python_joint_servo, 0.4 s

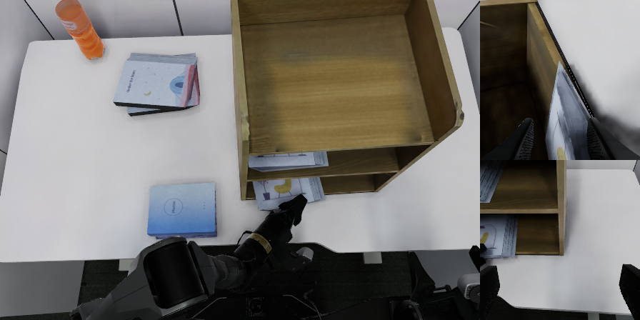R joints 2 0 -30 2 65 -2, 101 -300 259, 86 7 -50, 6 -100 -2, 99. L joints -69 124 -43 -30 -56 107, 242 -87 51, 66 -63 -41, -20 38 -90, 42. Camera 46 31 957, 32 1 -95, -3 -100 -2
right.servo_j([0.042, -0.006, -0.515, 0.027, 1.138, -0.027])
right.gripper.move(0.099)
left.servo_j([-1.209, 2.168, -0.751, -0.523, -0.978, 1.869])
left.gripper.move(0.042)

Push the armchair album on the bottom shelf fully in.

left.servo_j([-1.035, 2.143, -0.730, -0.335, -0.957, 1.831])
